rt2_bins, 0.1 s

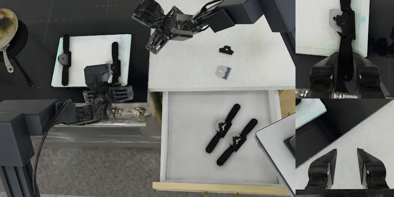R 524 -140 75, 66 10 -75, 40 -88 24, 35. L 446 65 28, 68 -27 -68, -37 -93 0, 24. Camera 2 3 850, 39 -2 -92, -42 -90 -16

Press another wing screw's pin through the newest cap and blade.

0 129 118 128 128 121 118 115 128 128 128 128 128 128 207
